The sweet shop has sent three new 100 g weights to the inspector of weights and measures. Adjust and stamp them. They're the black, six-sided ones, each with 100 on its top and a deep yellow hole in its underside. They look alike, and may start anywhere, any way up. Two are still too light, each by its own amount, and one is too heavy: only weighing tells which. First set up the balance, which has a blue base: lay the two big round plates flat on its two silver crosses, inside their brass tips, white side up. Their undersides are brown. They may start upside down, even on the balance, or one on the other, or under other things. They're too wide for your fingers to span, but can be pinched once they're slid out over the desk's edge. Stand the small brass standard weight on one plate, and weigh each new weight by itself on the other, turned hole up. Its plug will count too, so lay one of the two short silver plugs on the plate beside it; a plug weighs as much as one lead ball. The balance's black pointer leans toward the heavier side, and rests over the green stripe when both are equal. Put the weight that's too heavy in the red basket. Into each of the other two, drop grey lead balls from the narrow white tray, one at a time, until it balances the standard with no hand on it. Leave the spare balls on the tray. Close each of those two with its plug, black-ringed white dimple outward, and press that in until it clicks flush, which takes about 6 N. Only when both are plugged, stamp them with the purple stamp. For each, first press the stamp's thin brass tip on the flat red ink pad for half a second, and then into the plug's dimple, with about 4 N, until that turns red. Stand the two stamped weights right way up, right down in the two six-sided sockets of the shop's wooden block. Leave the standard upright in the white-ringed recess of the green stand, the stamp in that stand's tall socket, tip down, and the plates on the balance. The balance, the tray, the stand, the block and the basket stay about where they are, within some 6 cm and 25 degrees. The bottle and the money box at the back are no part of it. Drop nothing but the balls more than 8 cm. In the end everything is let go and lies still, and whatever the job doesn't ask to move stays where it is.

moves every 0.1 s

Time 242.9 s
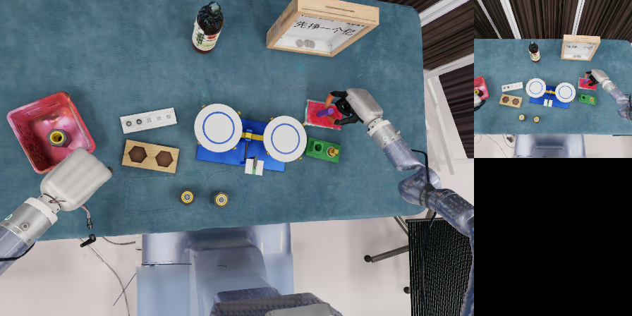C575 R620703295430570487482500598017e655612218 L471683245518597482570500572000e448612158

hold
hold
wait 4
R499492496
R498483493500499500490
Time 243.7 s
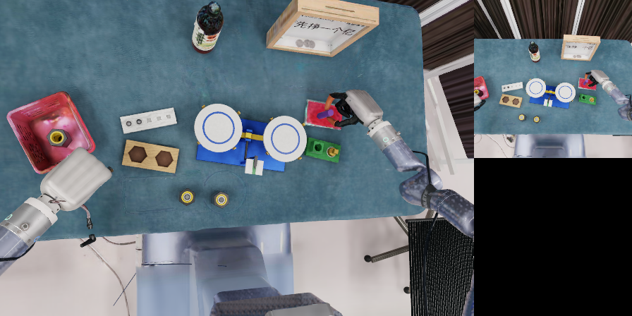C575 R620703293431571485481502598017e656609218 L471683245518597482570500572000e448612158

R491468486500496501490
R485459481501494501490
R476456476501493502490
R471458473501492502490
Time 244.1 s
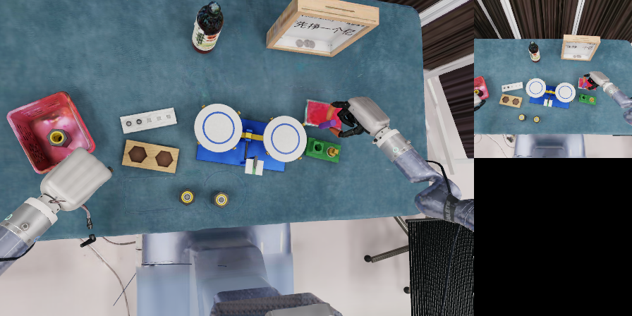C575 R613689283433571478471503596017e659595216 L471683245518597482570500572000e448612158

R469467479501492502490
R471476485501494502490
R471480486501494501490
R480486492500497501490
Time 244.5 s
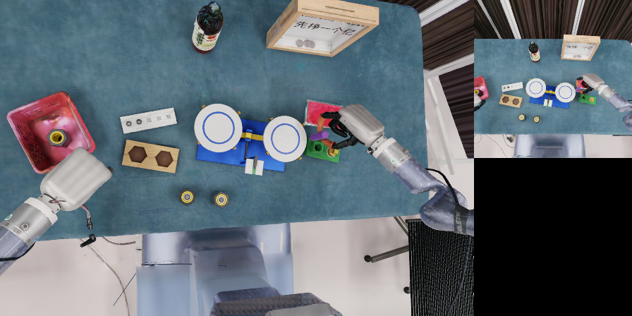C575 R602681275435570471462503593017e658586215 L471683245518597482570500572000e448612158

R477490495501497502490
R471492492501496501490
R463491489500495502490
R474492494500497502490
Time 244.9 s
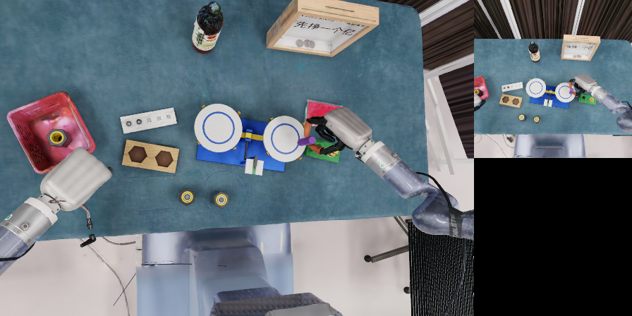C575 R592679271436570468457503590017e655584217 L471683245518597482570500572000e448612158

R474494497501496502490
R468495497501495502490
R460494495501495502490
R473495497501497501490
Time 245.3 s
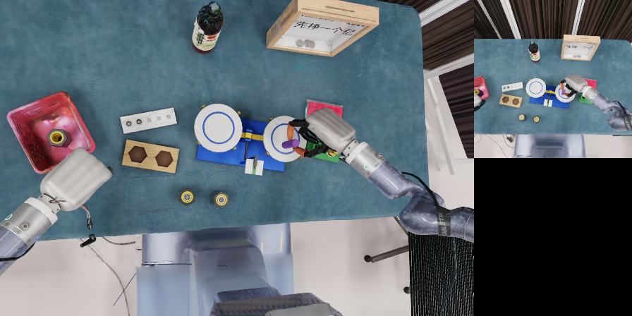C575 R581678268438570464451502587017e650584220 L471683245518597482570500572000e448612158

R472494498500496502490
R467495500500495501490
R460494500501494501490
R474495501501497502490
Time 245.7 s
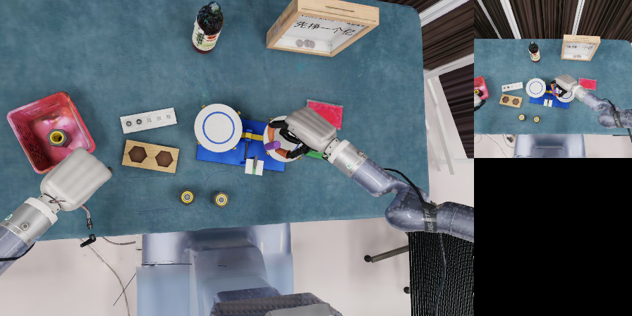C575 R569677267440570460446502584017e643584224 L471683245518597482570500572000e448612158

R474496499501496502490
R468497498501495501490
R460496496501494501490
R474497498501496501490
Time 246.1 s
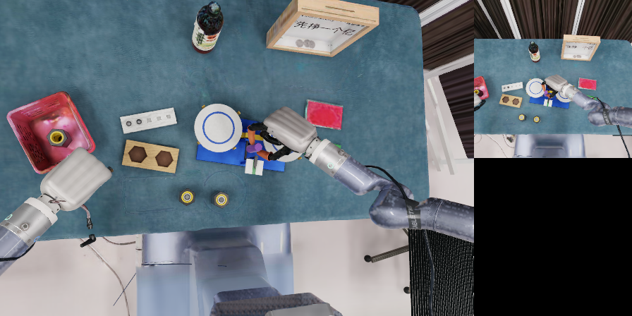C575 R557676265443570456440501580017e636585226 L471683245518597482570500572000e448612158

R477500493501496501490
R472504488501495501490
R465505483500494501490
R478502490500497501490
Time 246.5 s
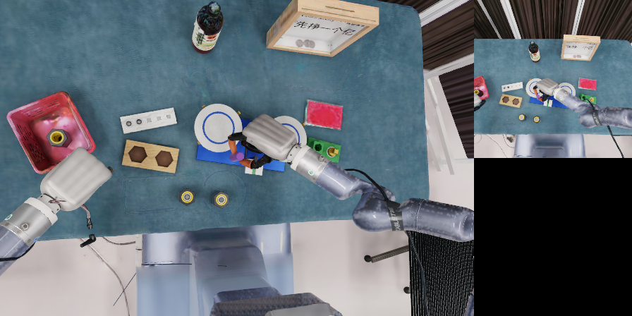C575 R547679260446570453434501575017e629587228 L471683245518597482570500572000e448612158

R480503489501497501490
R477506483501496500490
R471509476500495500490
R480505484500497501490
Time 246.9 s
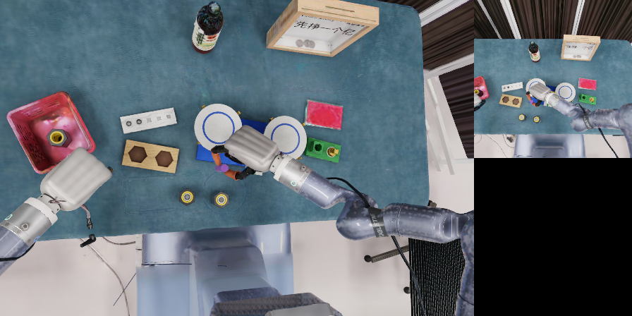C575 R539682253450571450430501572017e622590229 L471683245518597482570500572000e448612158

R481506484500497501490
R478507481500497500490
R474508475500496500490
R482505483500497501490
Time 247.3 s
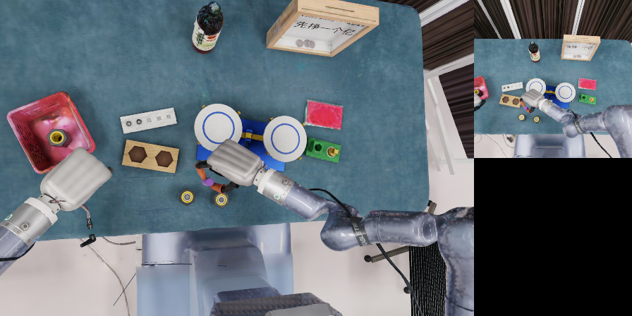C575 R532685245453571448427501568017e615592229 L471683245518597482570500572000e448612158

R485506486499497501490
R485506488
R485505487500498501490
R487503490
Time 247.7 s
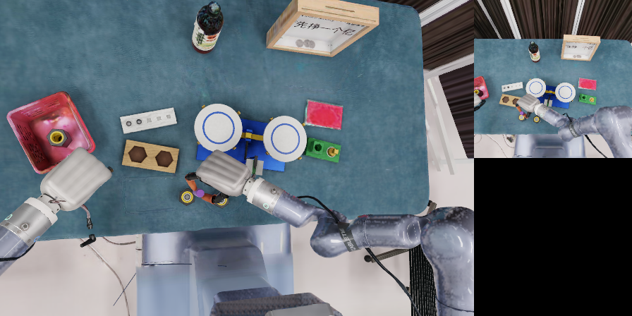C575 R527688239455571445424502565017e611595229 L471683245518597482570500572000e448612158

R489502494501499501490
R491501495
R494500497
R495500499500500500490
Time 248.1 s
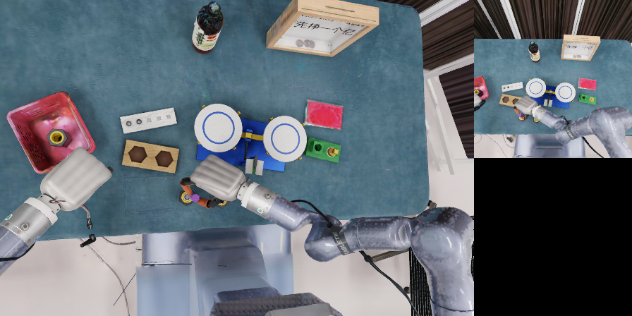C575 R525689237455571445423501564017e608597228 L471683245518597482570500572000e448612158

R495502499
R495503498500499501490
R495504498
R496503499
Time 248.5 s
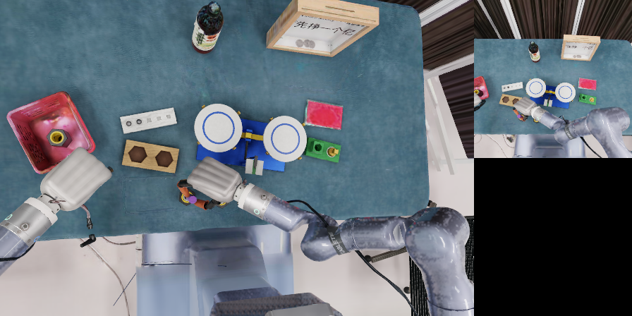C575 R523691235456571444422502563017e607598228 L471683245518597482570500572000e448612158

R497500500
R498498502
R498497503
R498497503
R498498502
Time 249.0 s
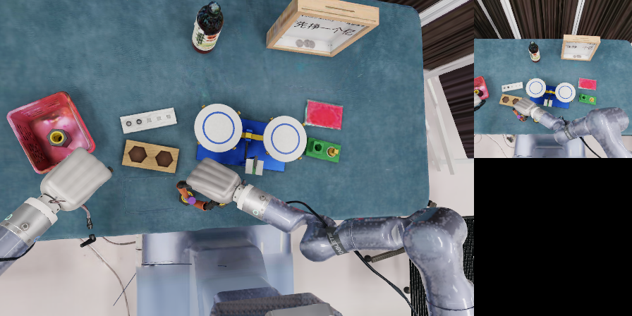C575 R523692235456571444422502563017e607599228 L471683245518597482570500572000e448612158

R499498502
hold
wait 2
R499502501
R498504501
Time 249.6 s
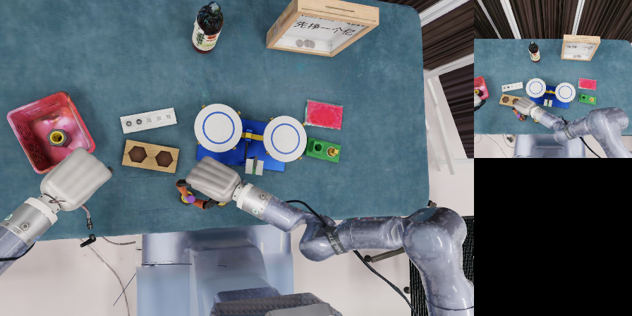C575 R523692236455571445423501564017e607599228 L471683245518597482570500572000e448612158

R499505500
R499505499
R500505499
R500505498
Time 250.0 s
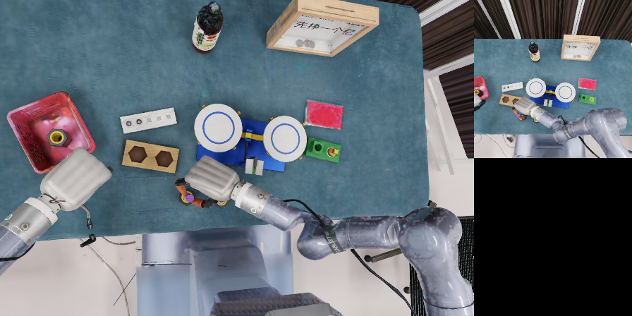C575 R522693236455571445423500564017e607601228 L471683245518597482570500572000e448612158

R500504498
R500500500
R500500500500500500490
hold
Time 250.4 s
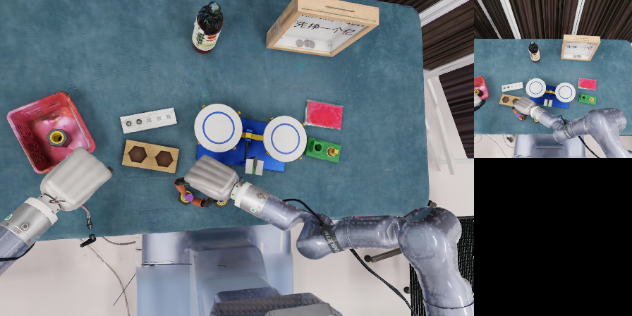C575 R522693237455571445423500564017e607601228 L471683245518597482570500572000e448612158

hold
R500498499
R500494499499499499490
R500495499
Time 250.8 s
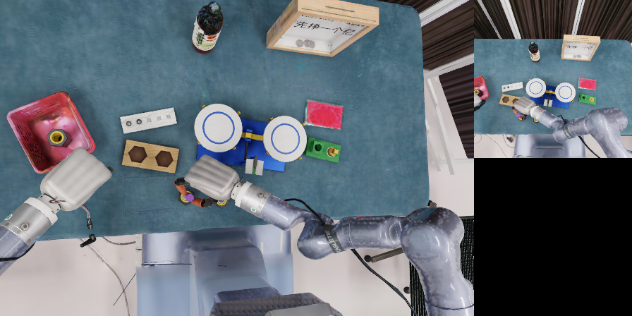C575 R522692237455571445423501564017e607600228 L471683245518597482570500572000e448612158

R500497500
hold
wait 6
R500502497
R500504495
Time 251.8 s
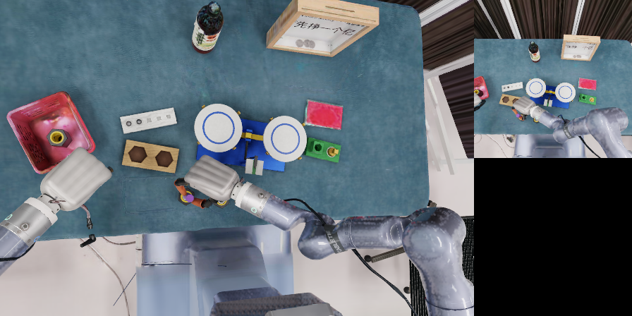C575 R522691236456570445423501563017e607600228 L471683245518597482570500572000e448612158

R500505496
R501506498
R501506500
R501506501
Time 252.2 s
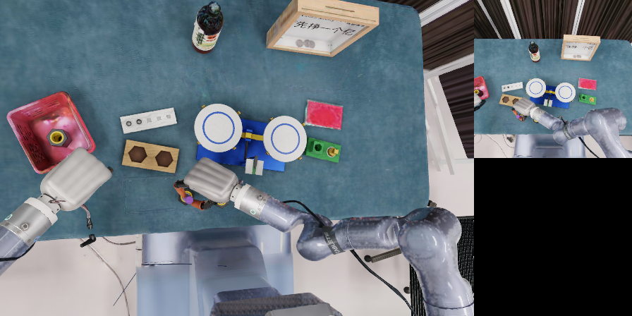C575 R522693235455570445422500563017e606601228 L471683245518597482570500572000e448612158

R500500500
R500500500500500500490
hold
hold
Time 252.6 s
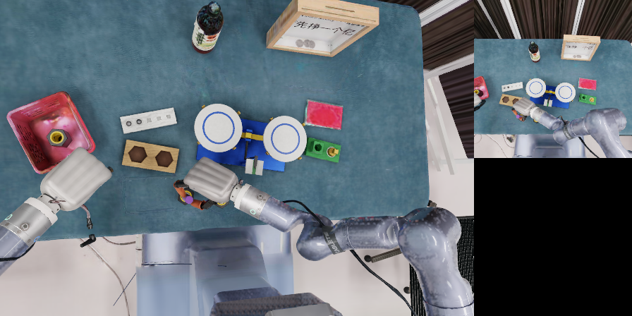C575 R522693235455570445422500563017e606601228 L471683245518597482570500572000e448612158

R500497500
R500494500499501499490
R499495501
R499497501
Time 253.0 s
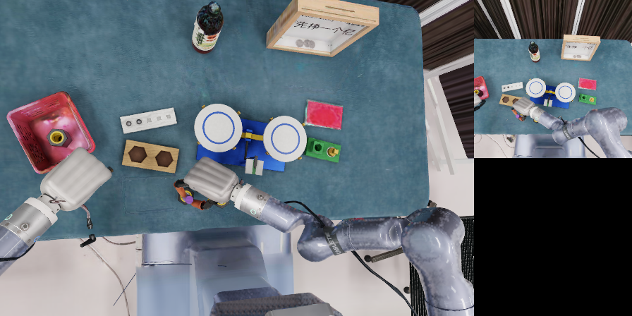C575 R522691235455570444423501564017e606600228 L471683245518597482570500572000e448612158

hold
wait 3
R500502501501500501490
R499504501
R500505501
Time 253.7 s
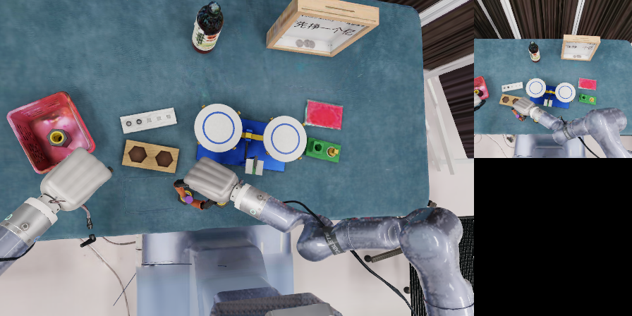C575 R521692235455570445423500564017e606601228 L471683245518597482570500572000e448612158

R500505501
R501505501
R501506500
R501505500
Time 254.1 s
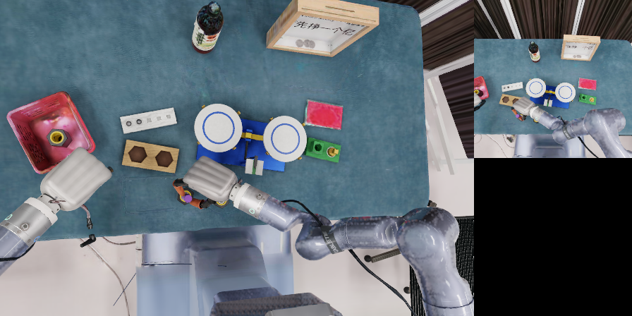C575 R521693236454570445423499564017e606602228 L471683245518597482570500572000e448612158

R500500500
R500500500500500500490
hold
hold
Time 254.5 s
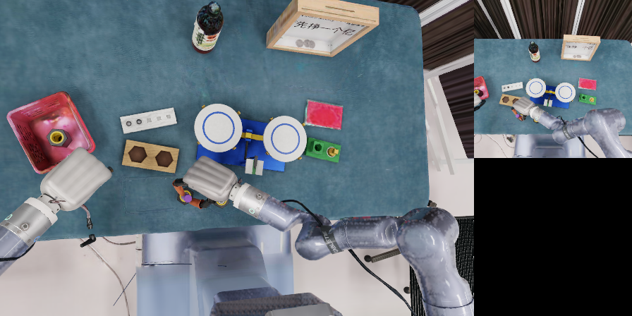C575 R521693236454570445423499564017e606602228 L471683245518597482570500572000e448612158

R500498500
R500494500499500499490
R500495500
R499497501
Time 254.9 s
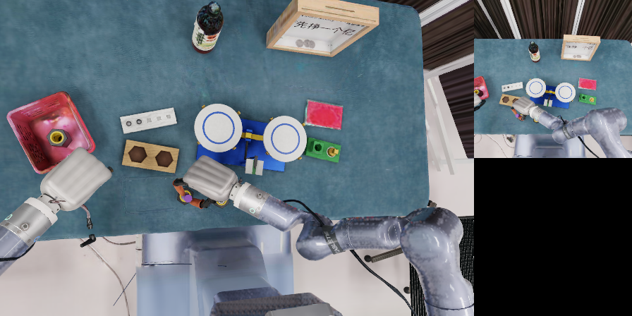C575 R521691236455570445423500564017e606600228 L471683245518597482570500572000e448612158

hold
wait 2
R500501501
R501503502
R501505502
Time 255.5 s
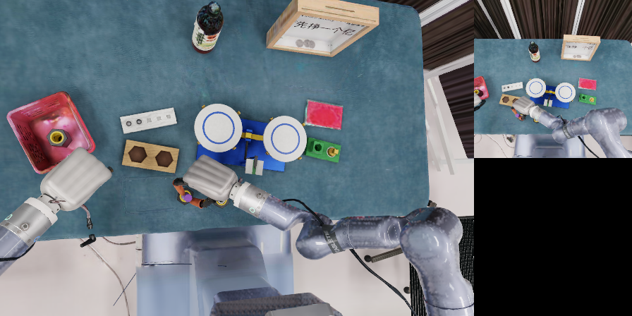C575 R521692237455570445423500564017e606601228 L471683245518597482570500572000e448612158

R501505501
R501506500
R501506500
R501505500
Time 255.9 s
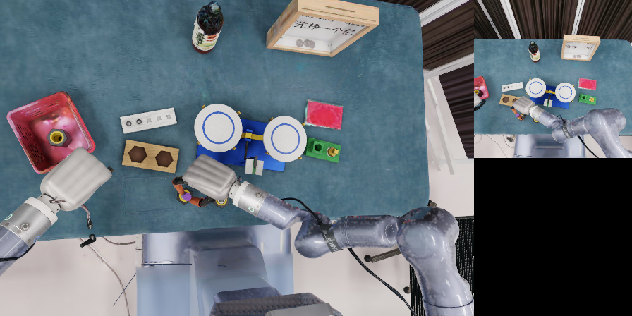C575 R520693237454570445423499564017e607602228 L471683245518597482570500572000e448612158

R500500500
R500500500500500500490
hold
hold
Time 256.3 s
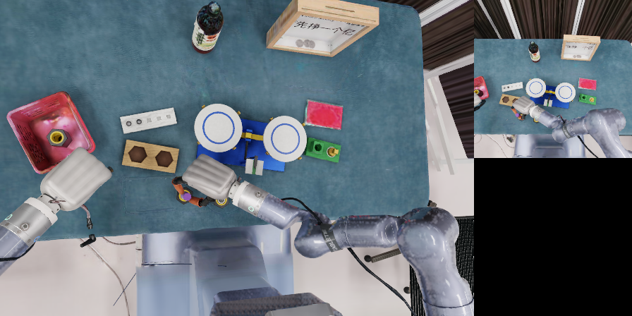C575 R520693237454570445423500564017e607602228 L471683245518597482570500572000e448612158

R500498500
R500494500499500499490
R500495500
R499497500
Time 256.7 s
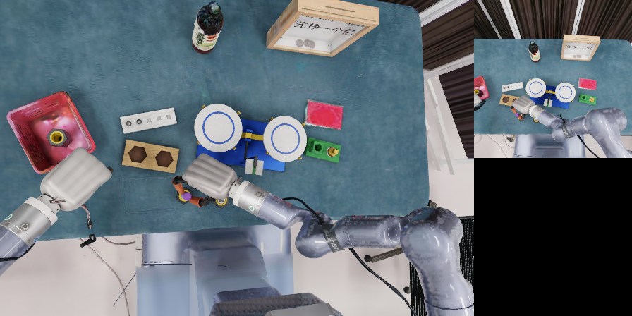C575 R520691237455570445423501564017e606600228 L471683245518597482570500572000e448612158

hold
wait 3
R500502499
R499504498501499500490
R499505498
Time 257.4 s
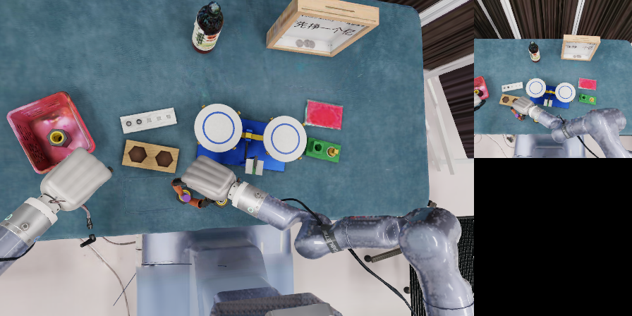C575 R520692236455570445422500563017e606601228 L471683245518597482570500572000e448612158

R500505500
R501505501
R501506501
R501505501
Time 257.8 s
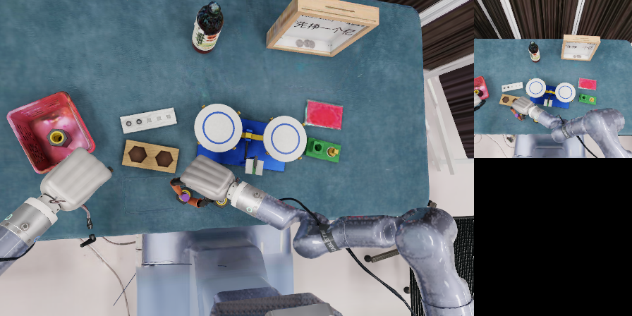C575 R519693237455570445422499563017e606602228 L471683245518597482570500572000e448612158

R500500500
R500500500500500500490
hold
hold
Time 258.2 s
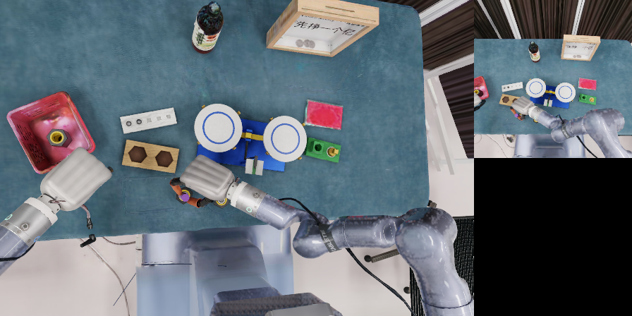C575 R519693237455570445422499563017e606602228 L471683245518597482570500572000e448612158

R500498500
R500494500499501499490
R500495500
R499497501
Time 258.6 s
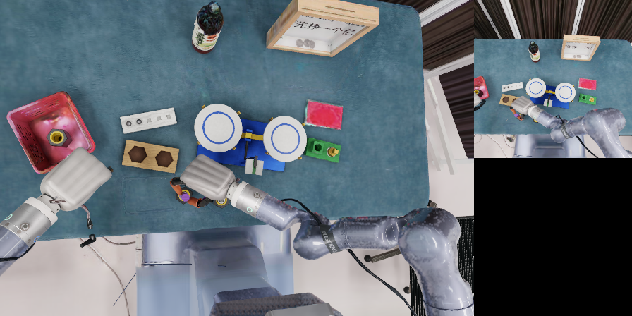C575 R519691237455570445423500564017e605600228 L471683245518597482570500572000e448612158

hold
hold
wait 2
R503501500
R505502500
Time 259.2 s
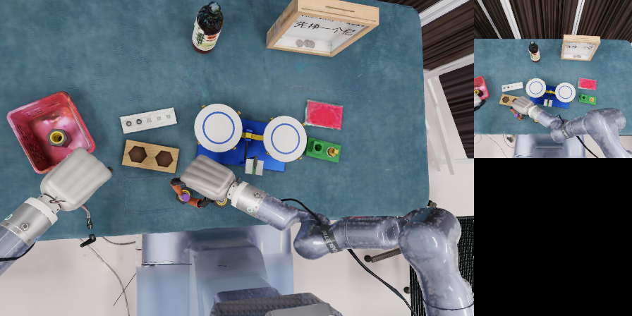C575 R520692237455570445423500563017e606600228 L471683245518597482570500572000e448612158

R506502500
R504503500
R502504500
R501506500
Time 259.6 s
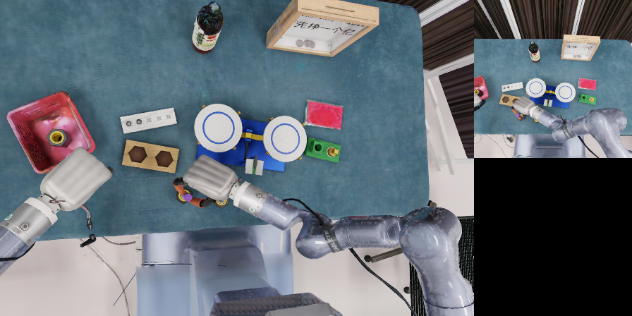C575 R521693237455570445423500563017e607601228 L471683245518597482570500572000e448612158

R500507500
R500505500
R501503500
hold
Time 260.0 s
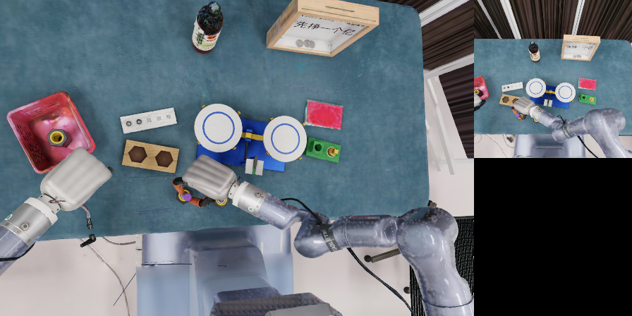C575 R521694237455570445423500563017e607603228 L471683245518597482570500572000e448612158

hold
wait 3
R500502499
hold
hold
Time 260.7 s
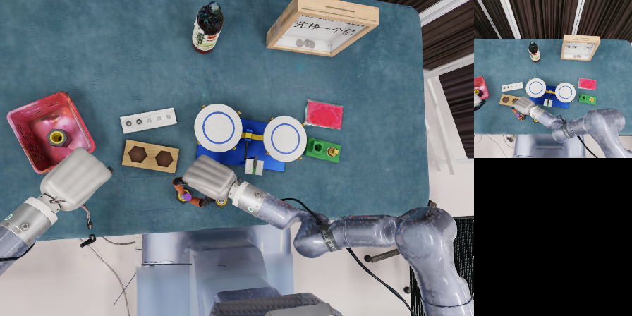C575 R521694237455570445423500564017e607603228 L471683245518597482570500572000e448612158

hold
R501504500
R501504500
R501502500
hold
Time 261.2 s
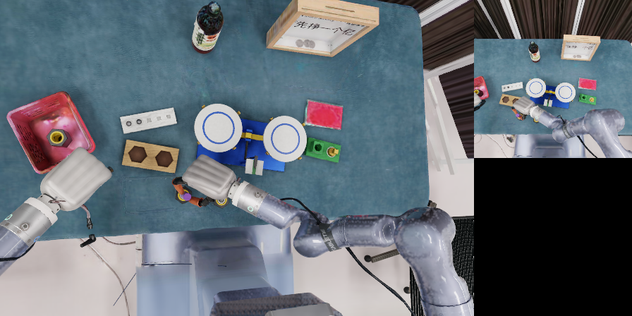C575 R521695237454570445423500564017e607604228 L471683245518597482570500572000e448612158

hold
R501501499
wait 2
R500500500
hold
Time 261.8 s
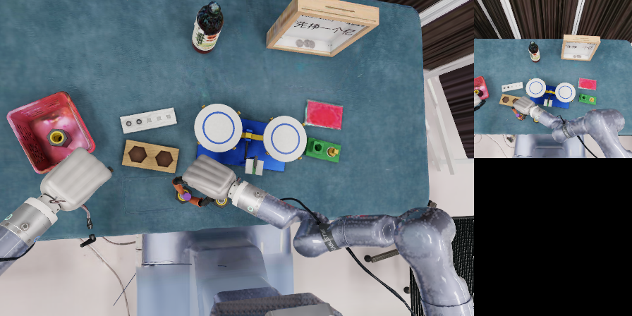C575 R521695237454570445423500564017e607603228 L471683245518597482570500572000e448612158

hold
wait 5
R501493500
R502486500
R508479508500502502490
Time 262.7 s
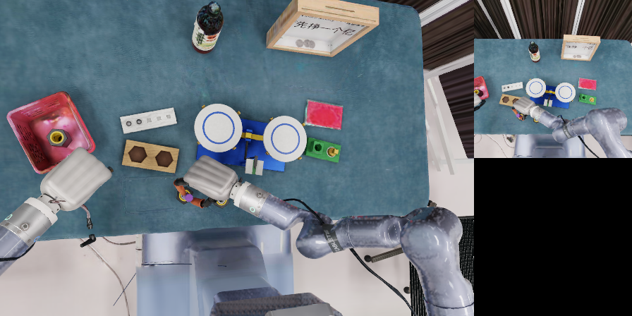C575 R522692237455570444423501564017e608600228 L471683245518597482570500572000e448612158

R514476516500504503490
R521480523500506502490
R523484526501507502490
R524487526501507502490
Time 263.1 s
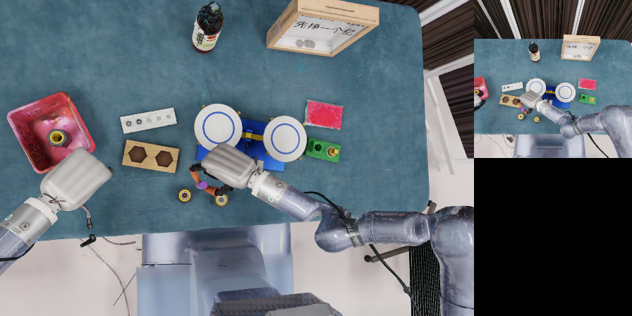C575 R530685245449569448428499569017e616595229 L471683245518597482570500572000e448612158

R524487525500507502490
R524486526500507501490
R524485526500507501490
R514489516501505501490
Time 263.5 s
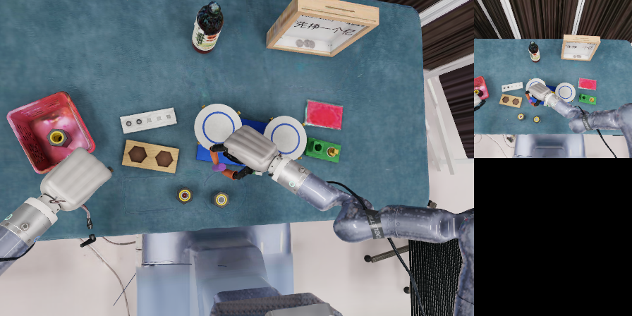C575 R539680255444568453435499576017e624591229 L471683245518597482570500572000e448612158

R516491514501504501490
R523490517500505501490
R530489524500507501490
R531491520500507501490
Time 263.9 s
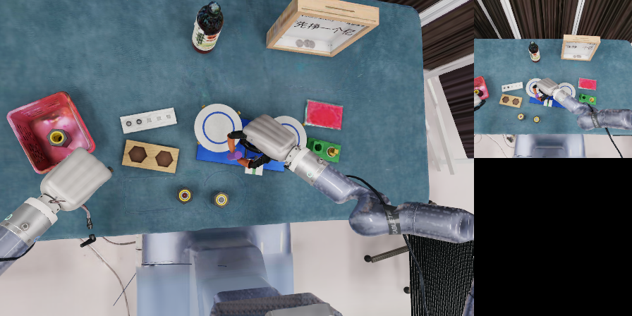C575 R548677262440568457441499580017e631588228 L471683245518597482570500572000e448612158

R532494517500506500490
R533495516500506500490
R534496514501506500490
R535498511501505500490
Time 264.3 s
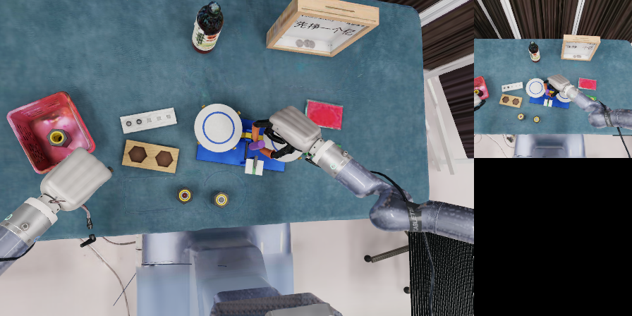C575 R562676268438568461447500585017e640586225 L471683245518597482570500572000e448612158

R535499510500505500490
R522499508500503500490
R521498508501503500490
R528499508501504500490
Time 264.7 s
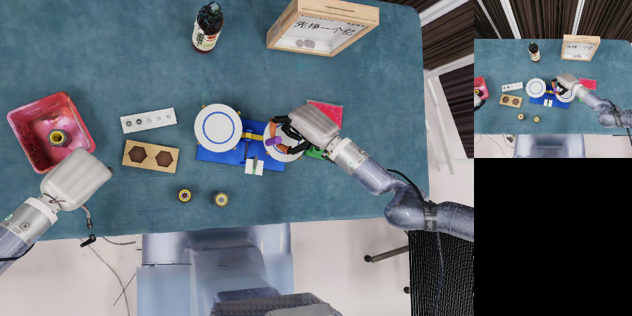C575 R572677270436568464451500587017e647586222 L471683245518597482570500572000e448612158

R537501510501506500490
R523499507501503500490
R522499508501503500490
R528499509501504500490
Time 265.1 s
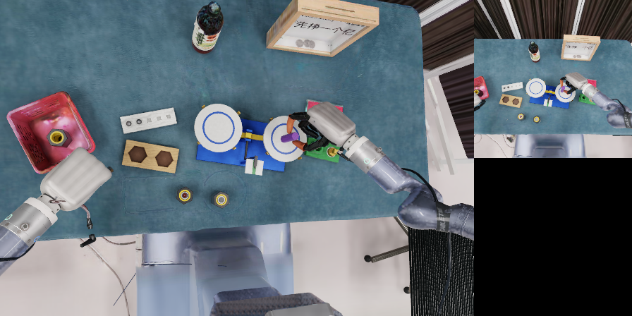C575 R583677273435568467456501590017e653587219 L471683245518597482570500572000e448612158

R537502511501506499490
R522500507501503500490
R521501508501503500490
R527503511501505500490
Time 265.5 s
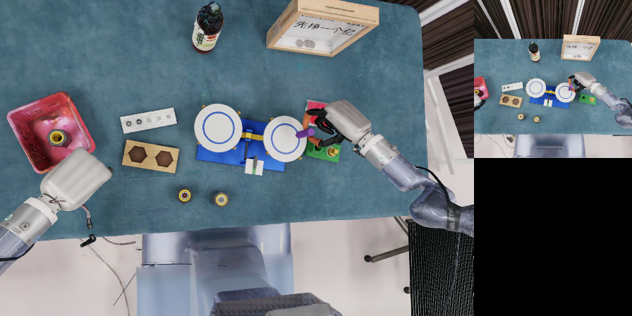C575 R594679277433568471461501592017e658588216 L471683245518597482570500572000e448612158

R535506514501507499490
R533510515501506499490
R530514516500506500490
R528516516500506500490
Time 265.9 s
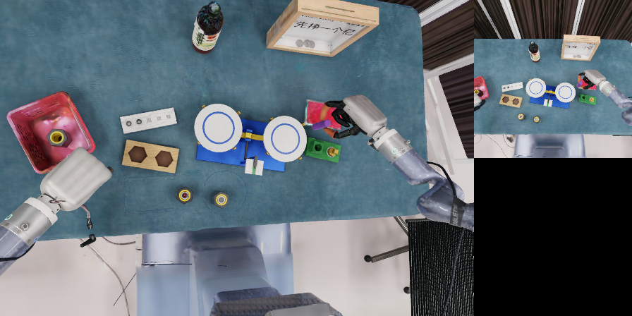C575 R607683283431569477470501595017e661592215 L471683245518597482570500572000e448612158

R524520516501505499490
R522523517501505499490
R518523515500505500490
R511514509501503500490
